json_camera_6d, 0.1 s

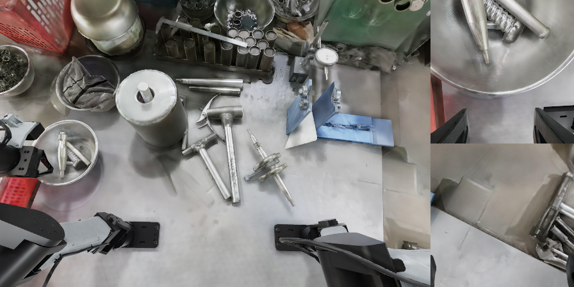R 510 134 432, 46 12 88, 28 92 -27, 98. L -445 64 589, 4 33 94, 100 3 -5, 50. Camera 730, -1 -30 -95
{"right": {"position": [0.510, 0.134, 0.432], "rotation": [0.843, -0.374, -0.388, 0.282, 0.920, -0.273], "gripper": 0.098}, "left": {"position": [-0.445, 0.064, 0.589], "rotation": [0.042, -0.944, 0.327, 0.998, 0.026, -0.055], "gripper": 0.050}}

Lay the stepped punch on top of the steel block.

{"right": {"position": [0.518, 0.204, 0.428], "rotation": [0.874, -0.132, -0.468, -0.017, 0.953, -0.301], "gripper": 0.098}, "left": {"position": [-0.451, 0.057, 0.582], "rotation": [0.042, -0.950, 0.309, 0.999, 0.034, -0.029], "gripper": 0.050}}
